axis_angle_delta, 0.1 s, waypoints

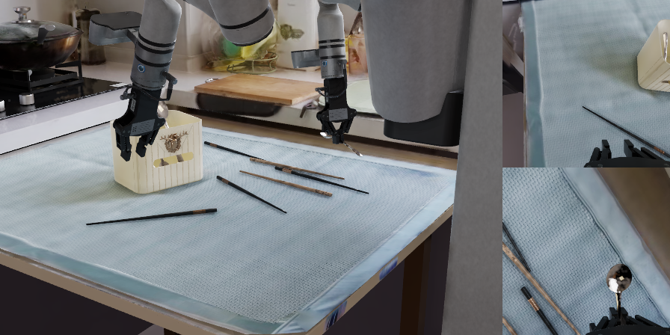R 249 -205 59, -15 10 -98, -57 -82 1, 6. L 371 327 153, 37 -8 -92, -21 -98 0, 24. Camera -435 1183 511, 52 -79 -32, -84 -55 -1

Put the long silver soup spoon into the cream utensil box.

right position: 5.5 4.8 5.6; rotation: 0.30 -0.51 0.81 0.3; gripper: 0.0
left position: 0.0 0.0 0.0; rotation: -0.26 -0.03 -0.97 0.3; gripper: 2.4
